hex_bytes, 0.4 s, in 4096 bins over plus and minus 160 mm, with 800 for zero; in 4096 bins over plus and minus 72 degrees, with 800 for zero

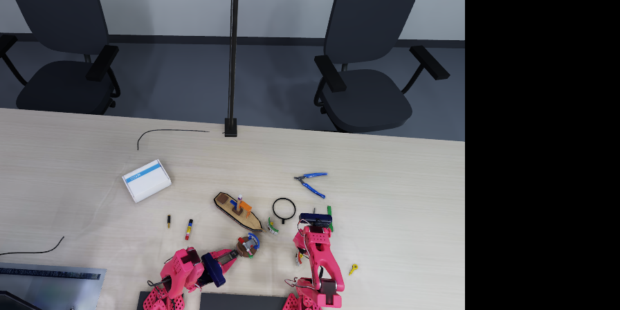R 232 834 234, 1 100 0, -80 0 60, 18. L 18 860 226, 77 43 48, 53 0 -85, 19. Camera 878, 2 82 57, 100 -3 0

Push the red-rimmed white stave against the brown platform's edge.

80C7C081680780C7FBD93800800800800800800FFF
